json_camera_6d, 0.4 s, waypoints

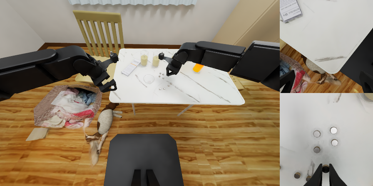R 182 -121 564, -16 42 89, 50 -75 44, 10. L -146 -56 434, 28 30 91, 57 71 -41, 99. Base. Camera 468, 0 -50 -87
{"right": {"position": [0.182, -0.121, 0.564], "rotation": [-0.851, -0.518, 0.090, 0.500, -0.746, 0.439], "gripper": 0.010}, "left": {"position": [-0.146, -0.056, 0.434], "rotation": [0.773, -0.634, -0.029, 0.569, 0.712, -0.411], "gripper": 0.099}, "base": [0.000, 0.000, 0.000]}

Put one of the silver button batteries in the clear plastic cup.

{"right": {"position": [0.174, -0.120, 0.555], "rotation": [-0.850, -0.519, 0.090, 0.502, -0.746, 0.438], "gripper": 0.004}, "left": {"position": [-0.146, -0.056, 0.434], "rotation": [0.772, -0.634, -0.029, 0.569, 0.712, -0.411], "gripper": 0.099}, "base": [0.000, 0.000, 0.000]}
